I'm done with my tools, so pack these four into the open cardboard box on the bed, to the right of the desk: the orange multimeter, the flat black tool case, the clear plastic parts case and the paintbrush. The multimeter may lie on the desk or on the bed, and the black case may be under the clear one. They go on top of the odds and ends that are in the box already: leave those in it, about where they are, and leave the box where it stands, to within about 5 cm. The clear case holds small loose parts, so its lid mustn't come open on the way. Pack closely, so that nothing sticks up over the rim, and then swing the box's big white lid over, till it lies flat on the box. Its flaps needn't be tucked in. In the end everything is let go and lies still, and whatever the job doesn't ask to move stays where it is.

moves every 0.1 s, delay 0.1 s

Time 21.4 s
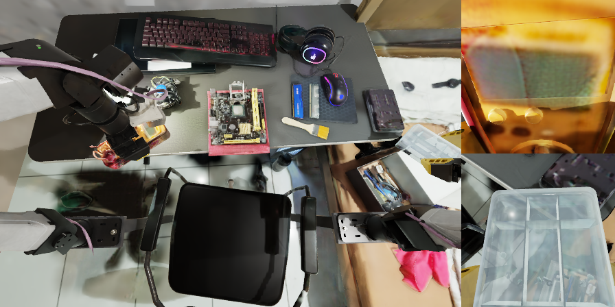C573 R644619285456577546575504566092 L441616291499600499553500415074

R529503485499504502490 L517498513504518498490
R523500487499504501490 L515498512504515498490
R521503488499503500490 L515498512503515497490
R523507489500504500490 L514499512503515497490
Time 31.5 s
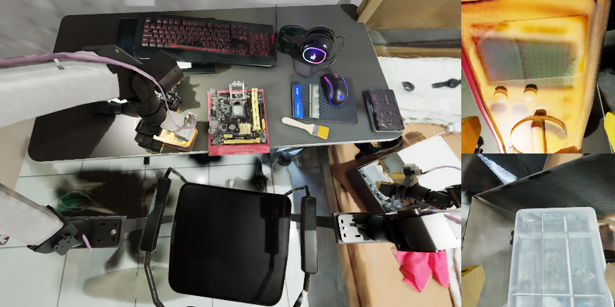C573 R670694278455568558589529535093 L455627304501600498471498404093

R512480498504512492492 L499463502503498498500
R514489500500514493492 L499464501503498498500
R516496502497516494489 L496464500503497498500
R518498502495518494493 L493465499503496497500
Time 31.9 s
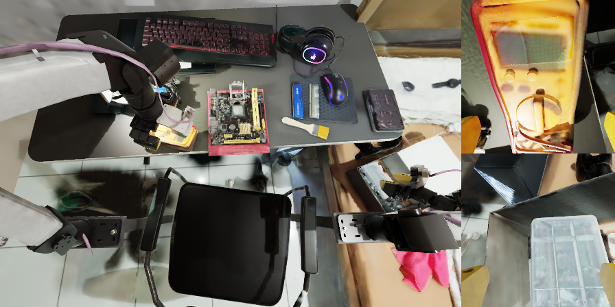C573 R668688277462567564593526527085 L455621304502600498471499404093

R518499501494519495491 L489466498503494497500
R519498501493519495494 L487466499503493496500
R521499501493519494491 L486467499503492496500
R520499501492519494494 L487468498503492496500
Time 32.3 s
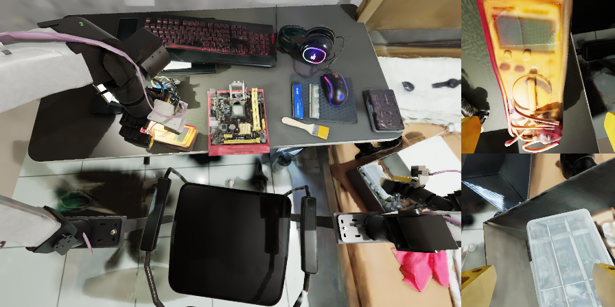C573 R668687277472570566595528510074 L452615303503600499475499403093

R520500500491519494491 L486471496503491496500
R521501500491519494494 L485473496502491496500
R523501499491519493492 L483476494502490495500
R523500499491519493494 L481480493501490496500
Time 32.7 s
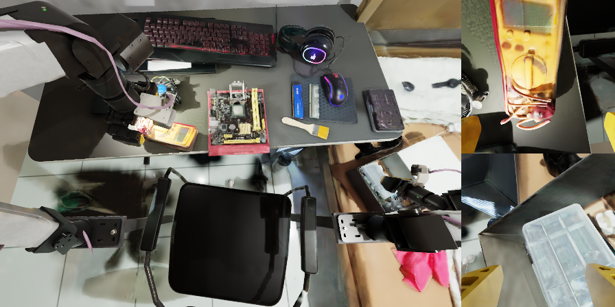C573 R667687277482574565595530493063 L448609303506600500482501402093

R523499498491519493491 L480483491501490496500
R524498499491519493494 L480483491501490496500
R524498498491520492492 L480484491501490496500
R523498498491520492494 L481484491502490496500
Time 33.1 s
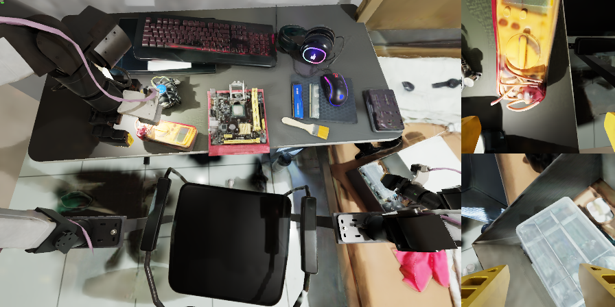C573 R667687277491578561592529476053 L442606301509600501490502400093

R523497498491520492491 L481485491502490496500
R525496498491521492494 L481485491502490496500
R526495498491521492491 L481485492502490496500
R526495498491521492494 L481485492501490496500
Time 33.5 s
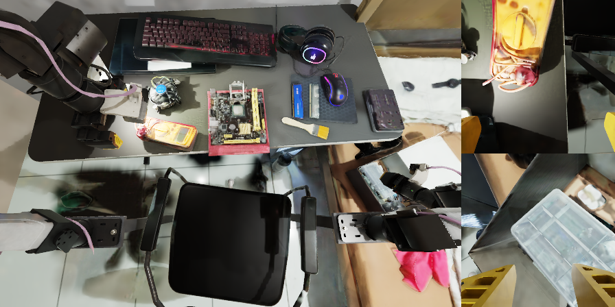C573 R666687277499583555587528460042 L436604299512599502499503400093

R526495498492521492491 L482486491501490496500
R524494497492522491494 L481486491501490495500
R524494497492522491491 L481487490501490495500
R524493497492522491494 L482486490501490496500
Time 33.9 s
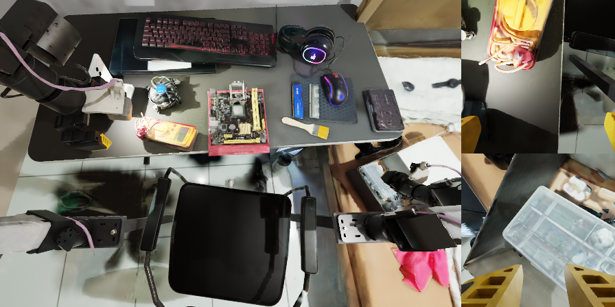C573 R666687277506588547579524444031 L430601297515599504509503400093

R526492498492522491491 L483486490502491496500
R526491498492522491494 L483487490502491496500
R525491497492522491491 L482487490501491496500
R524491497493522491494 L482487491501491496500
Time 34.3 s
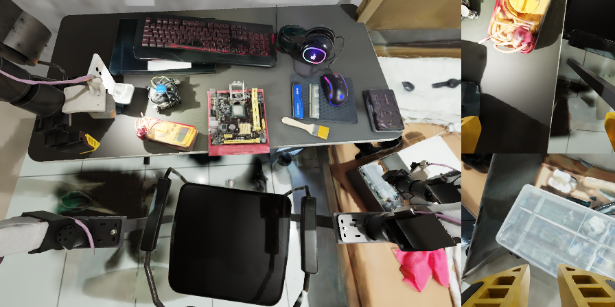C573 R667687277513592538569519431020 L424599295518598506518503402093

R523492496493522491491 L483487491501492496500
R523491496493523491494 L483487490501492496500
R523491497493522490494 L484488489502493496500
R522490497494520490500 L486489490502494496500
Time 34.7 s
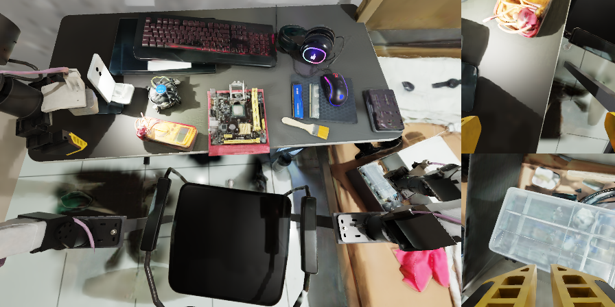C573 R667687277518594529559514420011 L419597294520598508527502404093

R520491497495518491500 L489490491501496497500
R520491496496514492500 L494491493501498497500
R520491497496512492494 L496492494501498498500
R521491498497512491494 L495491495502498498500
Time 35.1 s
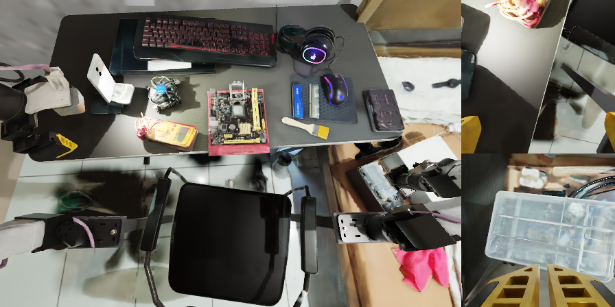C573 R667687276521596521547508412003 L415596292522597508533501406093

R522490501497512490500 L493490495503497498500
R522490502497512490500 L492489494503496498500
R523489502498510490500 L494490495503497498500
R523489502499508490500 L497492495502498498500
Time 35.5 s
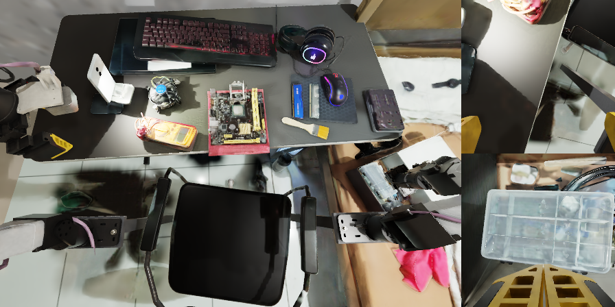C573 R667687276522596515541505409000 L412595291523597509536500407093

R523489501499507490500 L499493496
R523490502500505490500 L501493497
R523490503500505490500 L501493497
R521491504500504491500 L500493497
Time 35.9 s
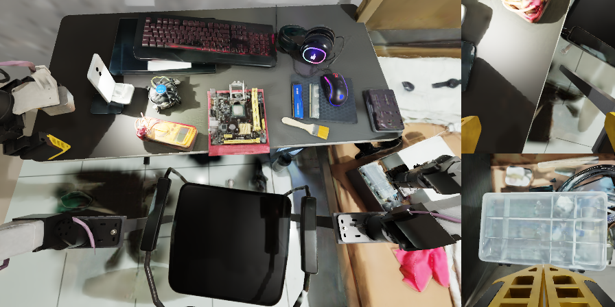C573 R667686275523596513538504408000 L412594291524597509537500407093

R516493503501502493500 L500494498
R509496502501501495500 L500495499
R503499500 L500497500
L500499501
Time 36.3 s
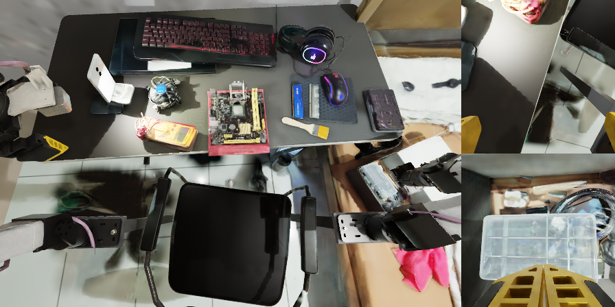C573 R673684276531594513535501406000 L412593290524596511538501407093

R497501498 L500499502
R496502498 L500499502
R495502498 L500499502
R496502498 L500499502
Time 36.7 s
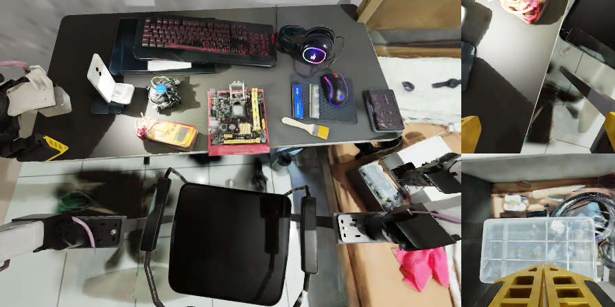C573 R673684277533594513535501406000 L412593290524596510538501407093

R497501499 L500499502
L500499502
L500499502
hold
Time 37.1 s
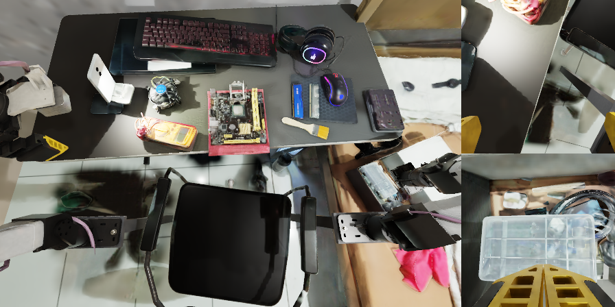C573 R673684276532594513535501406000 L412593290524596511538501407093

hold
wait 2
R513504505
R527506511
R527506512
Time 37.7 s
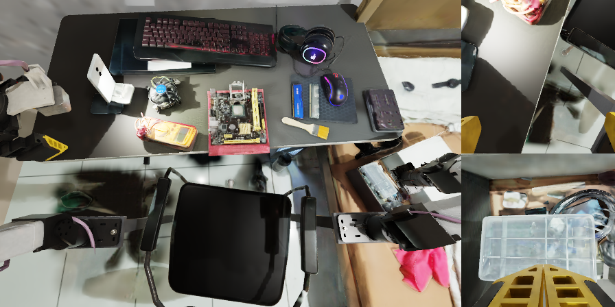C573 R674684277532594513535501406000 L412593290524596511538501407093

R526515510
R517526505497499505500
R511538504496499506500
R507542504497499504500
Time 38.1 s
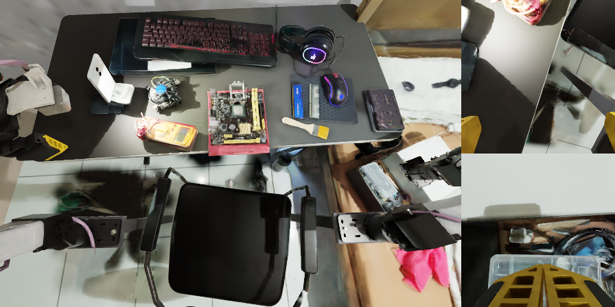C573 R686686283535593515535502406000 L412593290524596511538501407093

R500542503497499503500
R497542502497499503500
R500535503
R502529505
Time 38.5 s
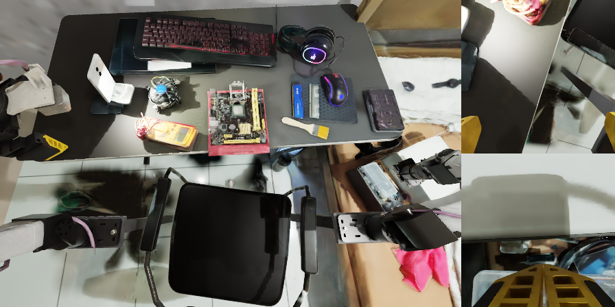C573 R687696284531594513535501406000 L412593290524596511538501407093

R502525504
R501525502
R500522500
R499519500
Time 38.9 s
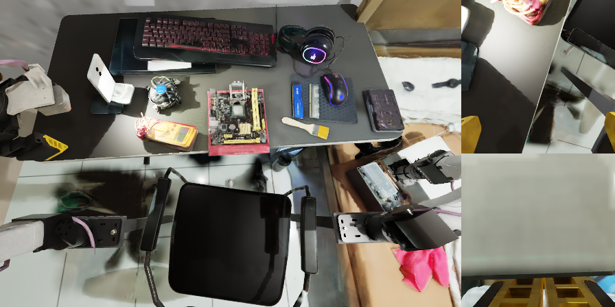C573 R688703285531594513535501406000 L412593290524596511538501407093

R498514499
R497511499
R493509498
R489508496
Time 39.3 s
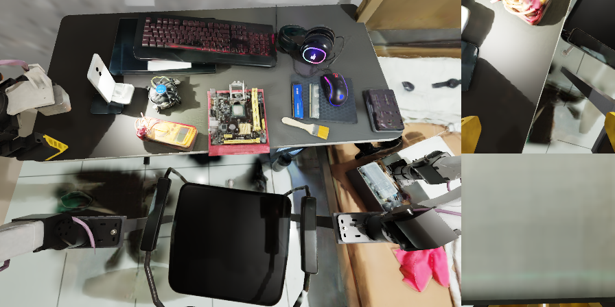C573 R689705285531594513535501406000 L412593290524596511538501407093

R485508494
R483508493
R485506494
R486505494
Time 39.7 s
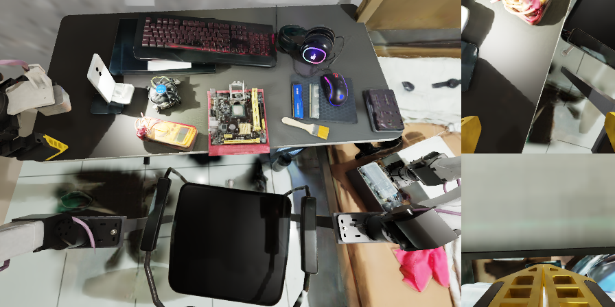C573 R686706284532594513536501407000 L412593290524596511538501407093

R487505494
R485506493
R484506493498501503500
R483505492498501503500
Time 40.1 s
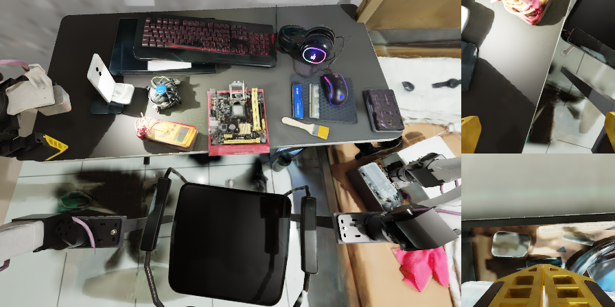C573 R685706284534593515536502407000 L412593290524596511538501407093

R481505492498501503500
R480505491498501504500
R481505491497500504500
R484505492497501504500
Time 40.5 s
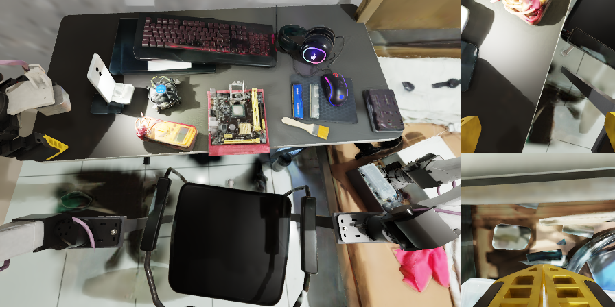C573 R683705283534593515536502407000 L412593290524596511538501407093

R487505493497501504500
R488505494498501504500
R488505494498500504500
R488505494497500504500
R490505495498500503500
R492504496498500502500
R493504497
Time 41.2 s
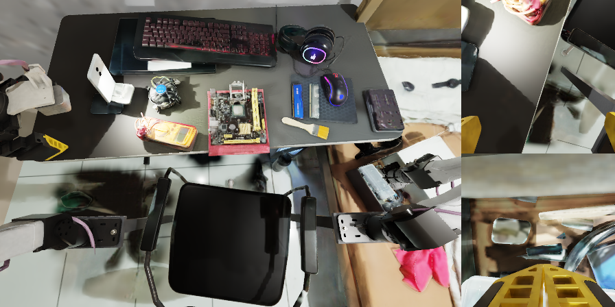C573 R681706283534593514536501407000 L412593290524596511538501407094

R495503497
R497503497
R498503497
R498502497
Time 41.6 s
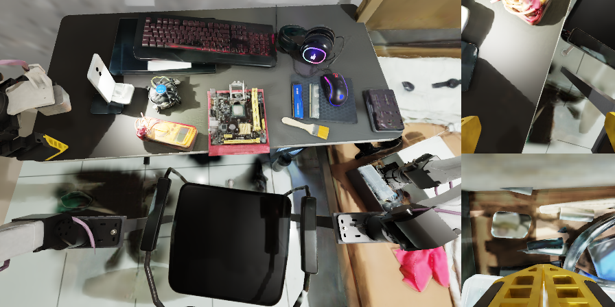C573 R680706282533593514536501407000 L412593290524596511538501407094

R498502497
R498502497
R499502498
R499502498
R499502498
R498502498
R499502498
R499502498
R499502498
R498502499
R498502499
R499502499
R502492499
R505482499
R505464494
R506446491
